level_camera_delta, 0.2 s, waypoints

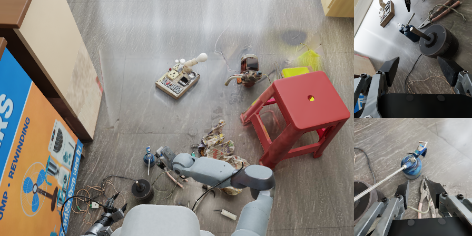R -76 1412 475, -41 84 35, 68 2 73, 35. L -248 1366 257, 35 54 76, 48 60 -64, 69. Camera 1560, 1 89 46, 100 -2 0

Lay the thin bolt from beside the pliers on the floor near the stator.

R534545513500479497495 L500500500500500500501
